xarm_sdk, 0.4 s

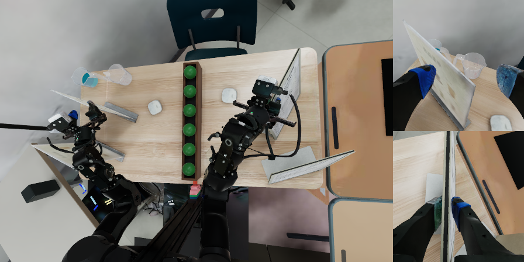R 415 -307 303, 53 -53 -66, -42 -84 34, 6. L 413 317 332, 85 42 -31, 43 -90 -2, 66. Camera 298 -203 850, 5 22 -97, 0 -97 -22
right.set_servo_cartesian([414.7, -306.8, 303.0, 153.1, -42.3, -7.7])
right.set_gripper_position(52)
left.set_servo_cartesian([412.7, 317.5, 331.7, -176.2, -71.8, 21.9])
left.set_gripper_position(609)

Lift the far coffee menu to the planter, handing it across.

right.set_servo_cartesian([416.8, -306.5, 319.9, 149.8, -45.0, 12.0])
right.set_gripper_position(0)
left.set_servo_cartesian([383.8, 302.8, 330.6, -152.2, -77.5, -15.4])
left.set_gripper_position(618)
